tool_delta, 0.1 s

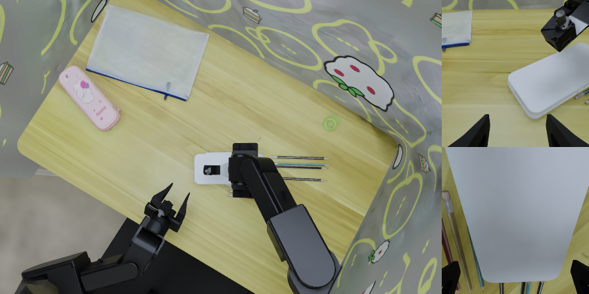R 75 1230 57, 16 99 3, 0 -3 100, 98. L -113 1186 -2, 45 42 79, 87 1 -50, 49. Camera 1278, 0 99 10, 100 0 0

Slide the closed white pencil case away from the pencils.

R500506501499499499502 L500500500500500500501
